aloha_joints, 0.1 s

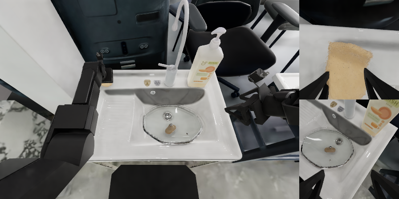R joints 8 38 -5 -121 -48 21 72, 433 -260 179, 49 37 -79, 61 -79 1, 79. L joints 28 -7 -1 61 6 3 -64, 669 261 12, 42 4 -91, 8 -100 -1, 54. Torso joints 35. Base. Camera 217 26 568, 51 0 -86, 0 -100 0
[0.488, -0.114, -0.023, 1.060, 0.106, 0.044, -1.119, 0.54, 0.147, 0.659, -0.093, -2.111, -0.834, 0.369, 1.261, 0.79, 0.035, 0.000, 0.000, 0.000]

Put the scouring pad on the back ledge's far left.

[0.511, -0.115, -0.023, 0.983, 0.108, 0.037, -1.074, 0.48, 0.147, 0.659, -0.093, -2.111, -0.834, 0.369, 1.261, 0.79, 0.035, 0.000, 0.000, 0.000]
